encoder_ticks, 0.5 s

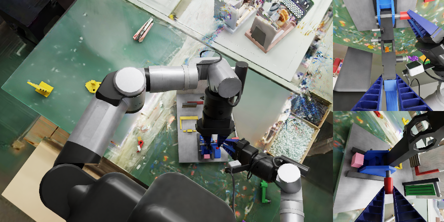R joints -32 -39 31 -70 -108 60 121, 385 -67 77, 4 86 -50, 58 39 71, 17. L joints -89 30 -72 -61 120 88 9, 321 -36 219, -45 -31 -84, 54 -84 2, 26. Camera 118 25 1130, 24 15 -96, 53 -85 0
1689,1605,2405,1250,818,2729,3428,17,1039,2391,1234,1357,3414,3044,2153,26

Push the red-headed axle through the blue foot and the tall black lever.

1685,1610,2407,1256,819,2732,3427,0,1039,2391,1234,1357,3413,3044,2153,0
